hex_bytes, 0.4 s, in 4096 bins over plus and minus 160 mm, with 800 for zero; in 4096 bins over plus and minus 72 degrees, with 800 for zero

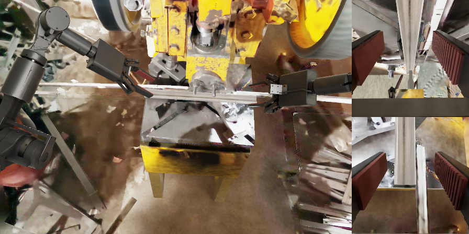R 255 842 573, -51 76 40, 7 -42 90, 55. L -86 835 604, 71 70 -5, 8 0 100, 56. Camera 935, 0 86 50, 100 0 0

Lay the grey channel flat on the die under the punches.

84980070880080080056A7A57C6723800800800556
